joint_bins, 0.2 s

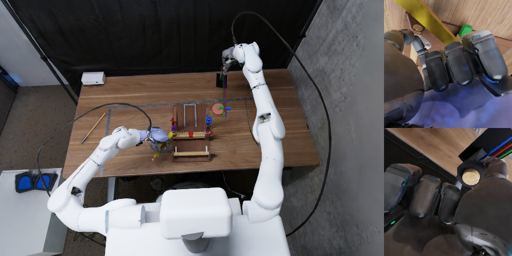R joints 18 -24 -41 -52 -45 2 64, 777 -210 334, -10 -12 -99, -99 13 8, 48, tips -66 -138 238, -64 -198 238, -27 -148 136, -6 -149 133, 15 -156 127. L joints 42 68 26 -119 17 -20 -45, 400 135 133, -25 -4 -97, 82 -54 -19, 0, tips -45 169 221, -48 175 224, -23 156 128, -5 159 123, 14 165 116. Camera -113 17 1304, 48 -2 -87, -4 -100 0

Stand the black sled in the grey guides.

137 141 123 143 126 128 124 0 128 128 128 128 128 128 128 128 128 128 128 128 128 128 128 128 128 128 128 128 128 128 0 128 128 128 128 128 128 128 128 128 128 128 128 128 128 128
